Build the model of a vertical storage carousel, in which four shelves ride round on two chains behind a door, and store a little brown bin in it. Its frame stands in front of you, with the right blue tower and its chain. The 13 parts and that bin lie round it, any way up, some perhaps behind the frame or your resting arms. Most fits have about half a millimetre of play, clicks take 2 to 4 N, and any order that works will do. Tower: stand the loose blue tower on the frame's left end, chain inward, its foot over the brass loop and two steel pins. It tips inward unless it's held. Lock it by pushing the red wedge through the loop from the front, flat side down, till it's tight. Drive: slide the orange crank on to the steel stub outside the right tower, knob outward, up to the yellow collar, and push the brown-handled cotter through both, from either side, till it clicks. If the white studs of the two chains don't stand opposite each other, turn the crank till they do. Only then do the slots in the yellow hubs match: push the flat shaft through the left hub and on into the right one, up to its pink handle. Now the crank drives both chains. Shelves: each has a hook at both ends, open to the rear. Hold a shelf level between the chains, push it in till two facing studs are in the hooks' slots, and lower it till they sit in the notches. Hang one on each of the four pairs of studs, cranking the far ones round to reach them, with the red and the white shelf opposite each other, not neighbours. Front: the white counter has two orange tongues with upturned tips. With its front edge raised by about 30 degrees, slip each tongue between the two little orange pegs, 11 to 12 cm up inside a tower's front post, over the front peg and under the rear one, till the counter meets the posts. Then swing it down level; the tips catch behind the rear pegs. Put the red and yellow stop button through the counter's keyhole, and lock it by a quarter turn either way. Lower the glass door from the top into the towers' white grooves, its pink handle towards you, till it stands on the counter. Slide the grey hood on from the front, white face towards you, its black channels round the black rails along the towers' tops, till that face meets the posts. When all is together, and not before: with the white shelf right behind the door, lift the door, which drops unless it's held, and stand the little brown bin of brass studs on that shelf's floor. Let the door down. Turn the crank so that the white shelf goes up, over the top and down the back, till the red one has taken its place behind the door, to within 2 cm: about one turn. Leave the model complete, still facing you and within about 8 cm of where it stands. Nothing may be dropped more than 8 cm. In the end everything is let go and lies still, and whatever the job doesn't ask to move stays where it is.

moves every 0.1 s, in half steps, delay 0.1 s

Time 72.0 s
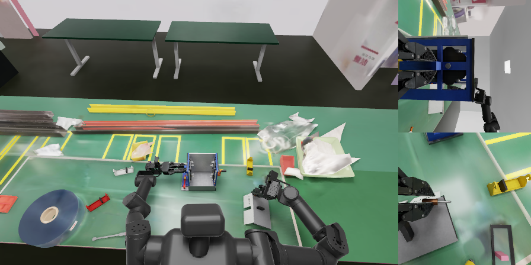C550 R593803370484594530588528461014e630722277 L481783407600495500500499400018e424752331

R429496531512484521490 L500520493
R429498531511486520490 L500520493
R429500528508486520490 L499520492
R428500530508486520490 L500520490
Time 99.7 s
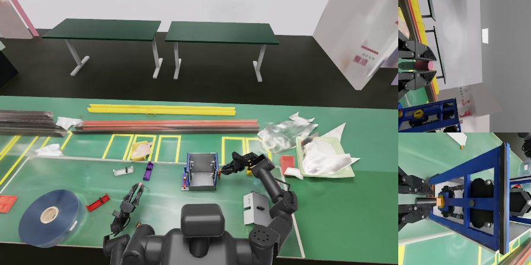C550 R543796407429570499499500600018e602737322 L413770372539473588592512463022e416764243

L503502524498498462490
L506502523498498462490e504508512
L504508525496498461490e498506513
L506516526493500461490
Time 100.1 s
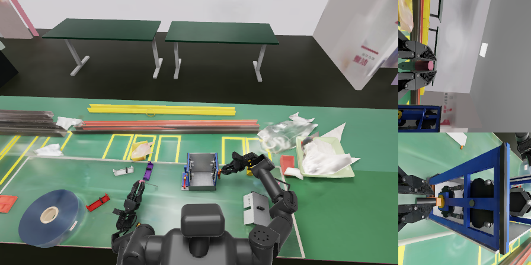C550 R543796407429570499499500600018e602737322 L412771377526466590592481466022e419766245

L505518528492502463490
L506518526492502463490
L505520528492500463490
L504522530490500461490e495504514
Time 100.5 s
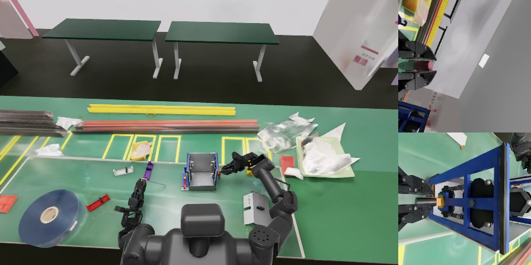C550 R543796407429570499499500600018e602737322 L413776383517466592583454468022e420768248

L505524531489500463490e490502515
L511526530488502465490
L511528530489502463490
L506526529489502463490
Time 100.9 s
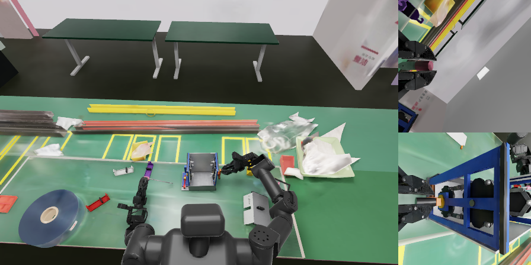C550 R543796407429570499499500600018e602737322 L414782389509471595567431473022e420769251

L505530531486502464490
L504532532486500464490
L509530533488500465490e493504520
L511532532486502464490e489504522
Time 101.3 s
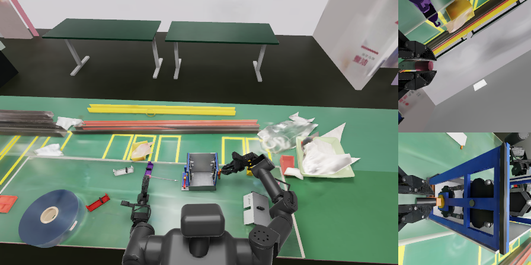C550 R543796407429570499499500600018e602737322 L414789395503478598548415480022e421771253

L511534532485504465490
L509534533484502467490
L503518520491500481490
L506516516494500484490
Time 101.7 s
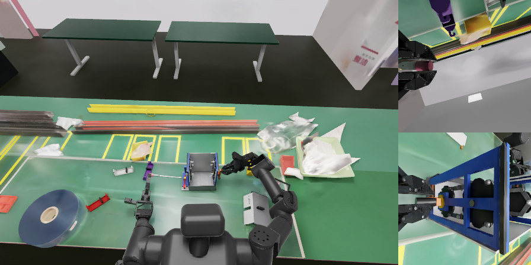C550 R543796407429570499499500600018e602737322 L416796401501489599526404490022e420772258

L505524518492500477490
L505522521492502477490e487500518
L502510514495500487490e482496512
L503508510496500492490
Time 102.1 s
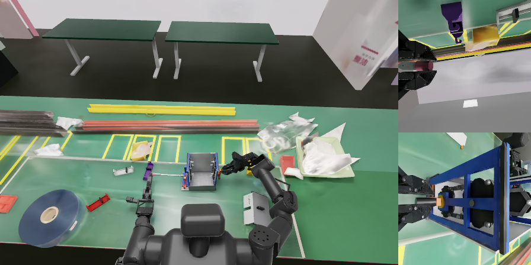C550 R543796407429570499499500600018e602737322 L417801405500495600513401495022e420772261

L508510510495502489490
L505508511495502489490
L501506508497500490490
L501506508497500490490
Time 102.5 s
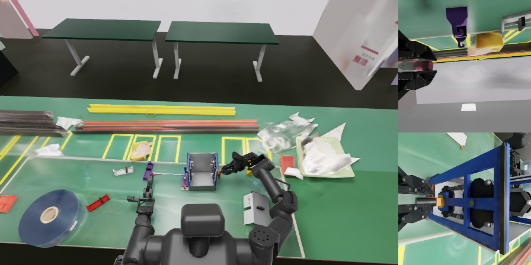C550 R543796407429570499499500600018e602737322 L418803406501499600505400499022e419772262

L501508508497500490490
L501508508497500490490
L500504507497500493490e490498508
Le488496504
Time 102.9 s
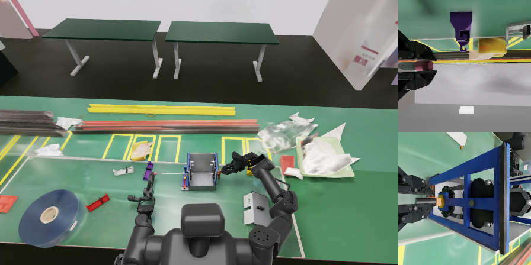C550 R543796407429570499499500600018e602737322 L418805408501501600499400501022e419772263

hold
hold
hold
hold
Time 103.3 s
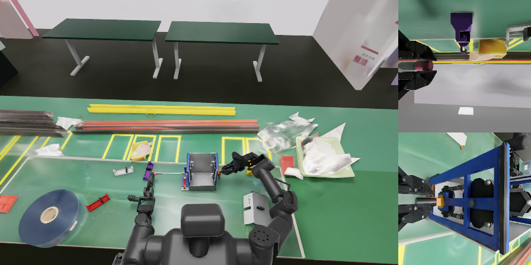C550 R543796407429570499499500600018e602737322 L418805408501502600499400502022e418772264

L504496501
L510496500500500503490
L511498498
L513502499
L514504498
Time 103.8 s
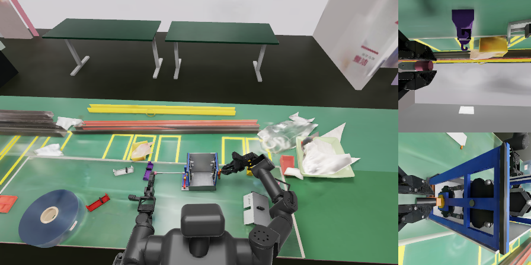C550 R543796407429570499499500600018e602737322 L420804408501501600501400501022e418772264

L511502498
L511500498
L513502499
L514504498
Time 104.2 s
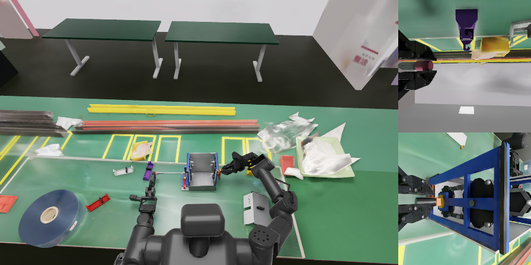C550 R543796407429570499499500600018e602737322 L422804408501501600501400501022e419773264

L513502499e494498501
L513500499e493498503
L513500499
L516500499
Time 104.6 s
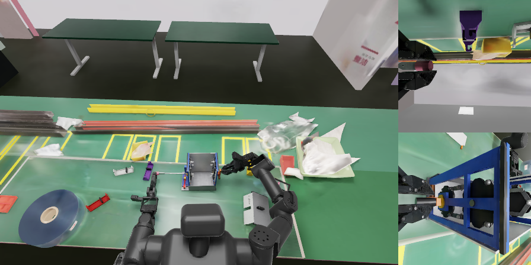C550 R543796407429570499499500600018e602737322 L424804408501501600500400501022e419773264

L516502499
L514502500
L508502499
hold
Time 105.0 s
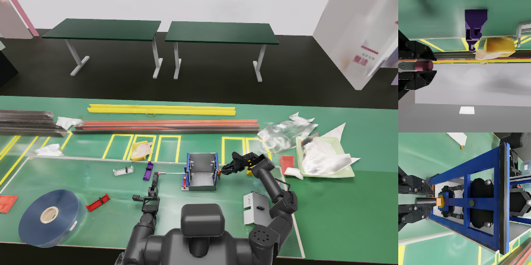C550 R543796407429570499499500600018e602737322 L426804408501501600501400501022e420773264

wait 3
L526502498
L549502500
L566502500
L565500502
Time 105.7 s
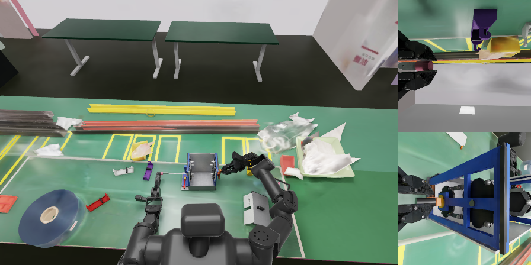C550 R543796407429570499499500600018e602737322 L434804408501501600501400501022e424774264

L563500500500498497490
L563498500
L563498500e510504514
L557498503e499502519
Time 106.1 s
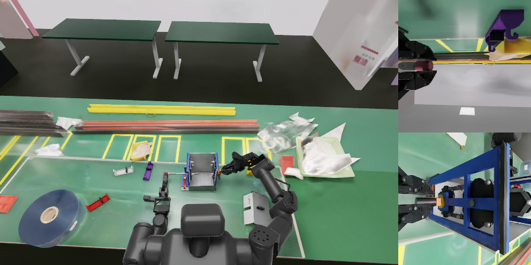C550 R543796407429570499499500600018e602737322 L446805407499502600499400502022e430776264

L542496503
L533498501
L529500501
L530500502e494502515
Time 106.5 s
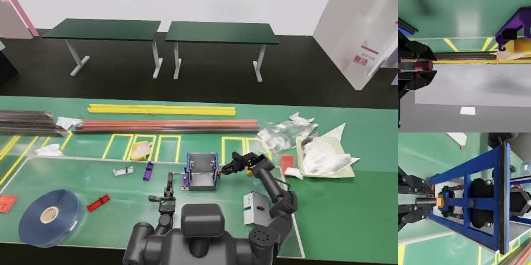C550 R543796407429570499499500600018e602737322 L452804407500501600500400501022e431776266

L523500502e486500520
L520498502
L517498500
L512500501
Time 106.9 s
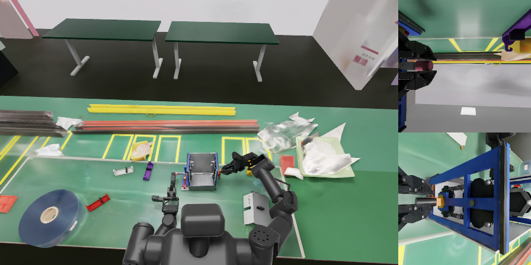C550 R543796407429570499499500600018e602737322 L457804407500502600500400502022e430777269

L514500500e490500515
L516500502e487500518
L515498503
L509498501
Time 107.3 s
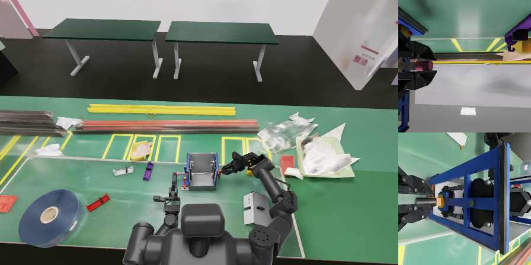C550 R543796407429570499499500600018e602737322 L460804407500502600499400502022e429777270

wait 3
L504500501
L510498500
L510498500
L512500501
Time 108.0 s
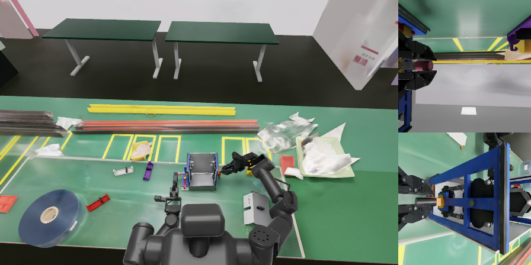C550 R543796407429570499499500600018e602737322 L461804407500501600500400501022e430777271

L513500502e491500516
L512500501e487498518
L512498501
L512500501
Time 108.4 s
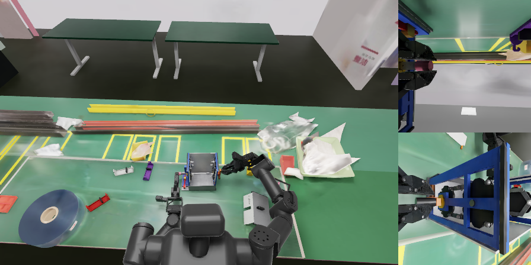C550 R543796407429570499499500600018e602737322 L463804407500502600500400502022e429777273

L509500501
L512500501
L512500501e494500515
L512500501e490498518
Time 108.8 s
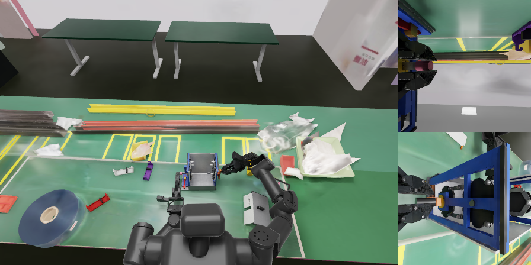C550 R543796407429570499499500600018e602737322 L465804407499502600500400502022e430777273

L509498501
L507498500
hold
hold
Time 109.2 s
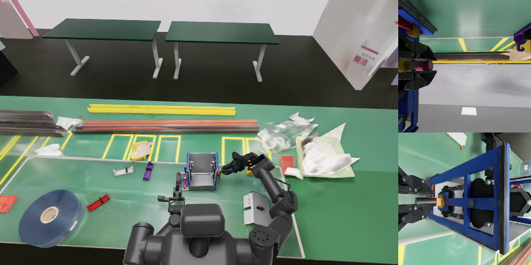C550 R543796407429570499499500600018e602737322 L466804407500502600500400502022e429777275

L503500500499498502490
L504500498
L510500500
L513500499
L514500500
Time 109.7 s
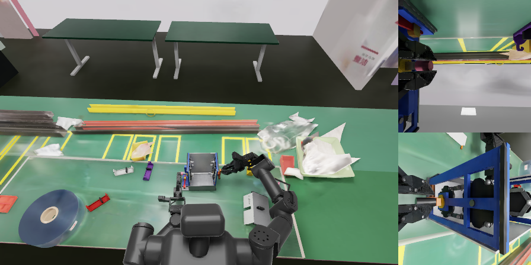C550 R543796407429570499499500600018e602737322 L467804407499502600500400502022e430777276

L514500500e497500515
L514500500e495500518
L514498500
L514500500
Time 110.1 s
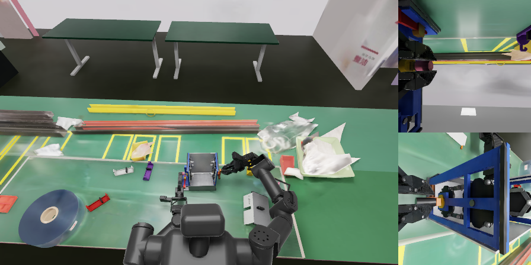C550 R543796407429570499499500600018e602737322 L470804407499502600500400502022e430777278

L516500499
L516500499
L516500499e496500512
L518500498e495498514
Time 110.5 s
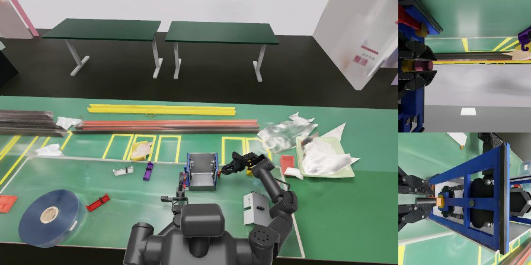C550 R543796407429570499499500600018e602737322 L471804407498502600500400502022e431777278

L521498498
L517500497501502498490
L520500497
L522500496498504499490
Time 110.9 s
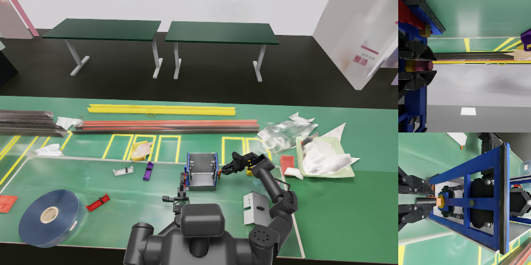C550 R543796407429570499499500600018e602737322 L473804407498502600500400502022e431777280

L518498495e495498507
L517498497e495498507
L517498497
L517498497
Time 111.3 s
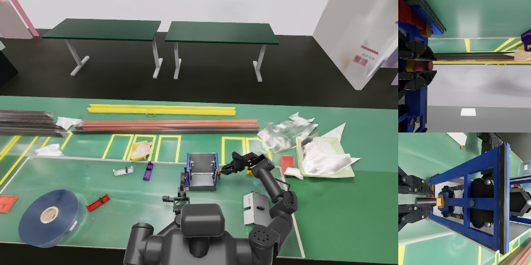C550 R543796407429570499499500600018e602737322 L473804407498503600500400503022e431777281

L518498495
L518500495
L517498497
L517498497
L511500498
L504500501500500500490
L506500499500500500516
L506500499500500500516
L506500499500502500513
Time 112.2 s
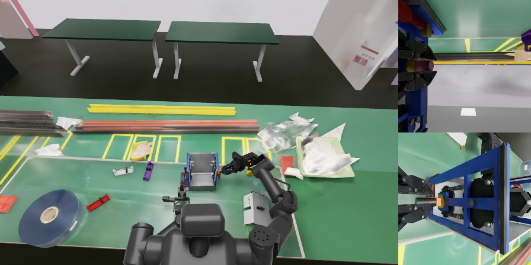C550 R543796407429570499499500600018e602737322 L474804407498502600500400502031e431777281

L500500500500500500505
hold
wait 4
L500498476
L501498450
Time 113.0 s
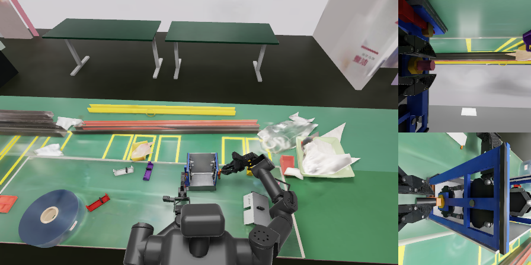C550 R543796407429570499499500600018e602737322 L474803406498502600500400502036e430777279

L504506435
L503506433
L471502468493492507532
L441500497485482511532
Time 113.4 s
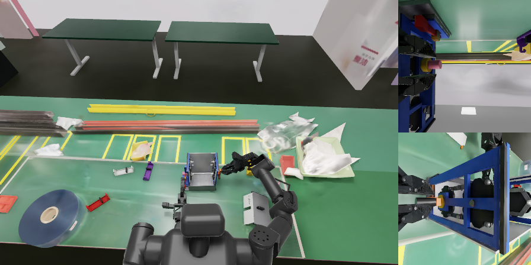C550 R543796407429570499499500600018e602737322 L472804395496505600502400505043e429777274

L439492511489482509524
L442496513488480504508
L431504515482476502500
L449496513486482500500
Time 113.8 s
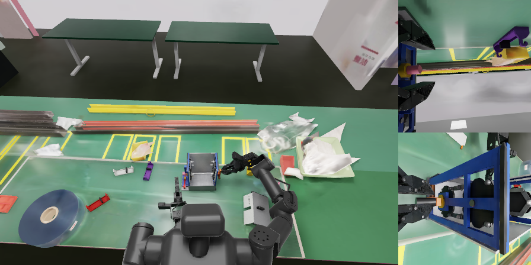C550 R543796407429570499499500600018e602737322 L459805397480517597504402518067e428777275

L449498513486482492500
L438508512481476489500
L429506514479472485500
L436504514481472482500
